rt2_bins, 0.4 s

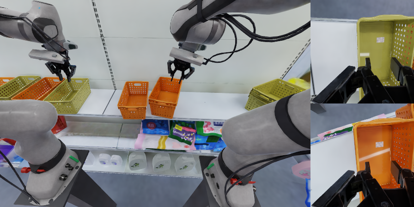R 364 -155 253, -1 19 -98, 24 95 18, 40. L 371 462 235, -5 19 -98, -5 98 19, 39. Camera -227 -74 622, 74 4 -68, 5 -100 0

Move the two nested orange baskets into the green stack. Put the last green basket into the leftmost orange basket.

0 138 119 119 128 128 129 142 137 124 121 128 129 129 142
